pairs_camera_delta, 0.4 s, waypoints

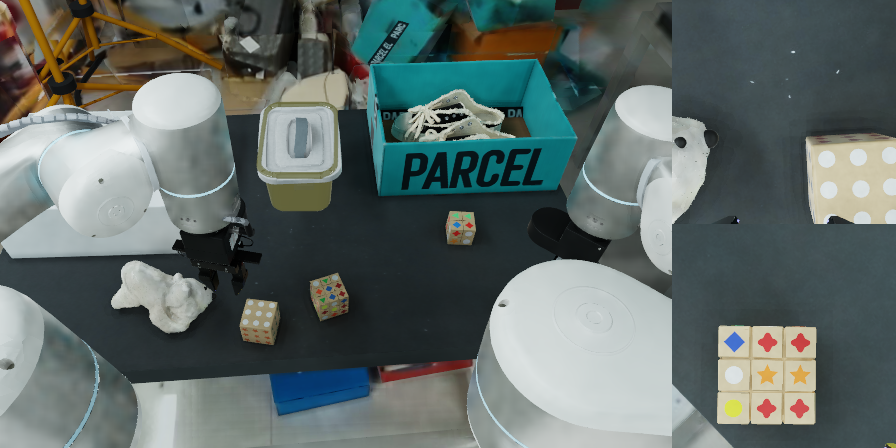R 378 111 897, 0 64 77, 64 -59 50, 84. L -181 104 874, 0 64 77, 98 15 -12, 33. Camera 870, 0 -64 -77

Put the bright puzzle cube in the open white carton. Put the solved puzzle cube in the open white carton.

R: position x=+0 y=+1 z=+0 rotation rx=+0.0 ry=+0.1 rz=+0.0 | L: position x=+41 y=+40 z=-5 rotation rx=-0.5 ry=-2.1 rz=-2.4 grip=+2
